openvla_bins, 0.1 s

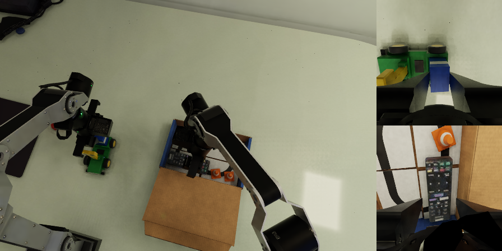R 10 96 719, -22 45 86, -27 82 -50, 52. L -279 34 744, 1 35 94, 16 -93 34, 27. Camera 771, -1 -35 -94

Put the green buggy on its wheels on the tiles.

136 128 124 134 132 139 123 134 125 119 127 124 118 28
